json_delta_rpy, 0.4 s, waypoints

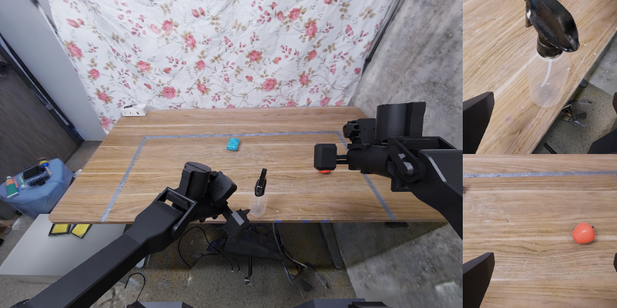R 353 -256 277, 76 -1 -65, -2 -100 0, 86. L 283 24 165, 46 -65 -60, -81 -58 1, 86. Camera 10 33 644, 69 1 -72, -1 -100 -2

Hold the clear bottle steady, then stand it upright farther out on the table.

{"right": {"position": {"x": -0.1, "y": 0.0, "z": 0.1}}, "left": {"position": {"x": 11.9, "y": -17.3, "z": -50.5}, "rotation": {"roll": -18.1, "pitch": -12.5, "yaw": 1.8}}}
